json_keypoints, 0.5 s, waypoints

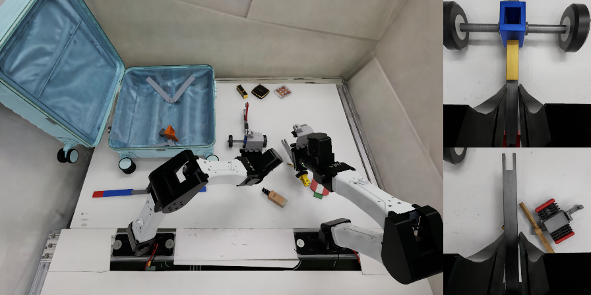R 296 -237 61, 72 16 -68, 27 -96 6, 16. L 320 -64 28, 84 0 -54, -1 -100 -1, 14. Camera -115 39 850, 51 0 -86, -1 -100 -1
{"right": {"points": [209.6, -256.9, 142.8, 290.8, -220.2, 60.4, 300.6, -254.8, 62.5]}, "left": {"points": [219.2, -63.4, 93.0, 319.6, -80.9, 27.4, 320.0, -46.8, 27.8]}}

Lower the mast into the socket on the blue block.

{"right": {"points": [213.4, -255.4, 154.5, 299.9, -226.2, 75.9, 305.2, -245.4, 77.2]}, "left": {"points": [219.3, -64.5, 93.2, 319.7, -74.1, 27.4, 319.9, -54.1, 27.8]}}
